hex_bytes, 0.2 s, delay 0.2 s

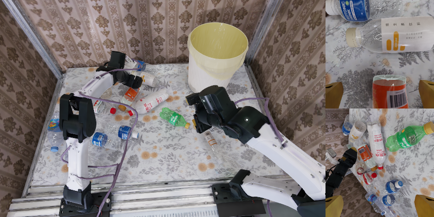R 96 595 373, -39 69 61, 30 72 -63, 74. L -178 755 672, 24 79 56, 90 5 -44, 79. Camera 860, -2 84 54, 100 2 0

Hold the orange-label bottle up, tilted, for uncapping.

80080080080080080035F80080080080080080026F
